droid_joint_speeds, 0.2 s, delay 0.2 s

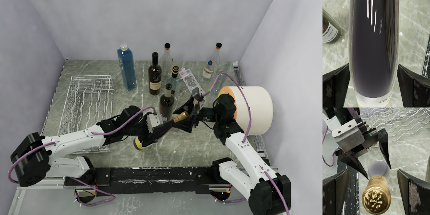R joints 15 51 32 13 -69 11, 181 -87 248, 11 99 -4, 95 -12 -28, 70. L joints -56 70 39 -5 17 13, 166 -1 125, 22 -80 -56, -97 -25 -2, 68. Camera -189 1 931, 52 -4 -85, -1 -100 4

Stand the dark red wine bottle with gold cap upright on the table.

[0.00, 0.01, 0.00, 0.01, 0.00, 0.00, 0.18, 0.02, 0.00, 0.00, 0.00, 0.02, 0.01, 0.69]
